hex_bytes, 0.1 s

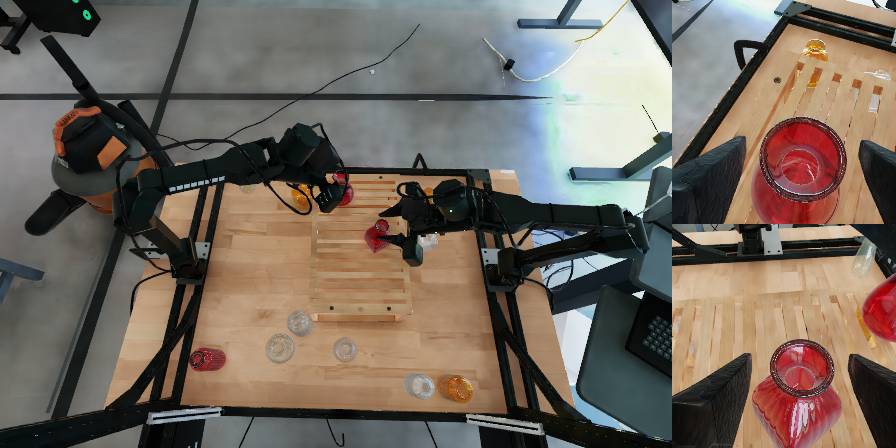R 110 660 295, -86 50 11, 13 0 99, 55. L 11 656 426, 73 62 27, 35 0 -94, 61. Camera 927, 0 91 42, 100 0 0

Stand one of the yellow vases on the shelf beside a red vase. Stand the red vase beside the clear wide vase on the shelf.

8008008008008008004F77F68037FF7F27F780D37D
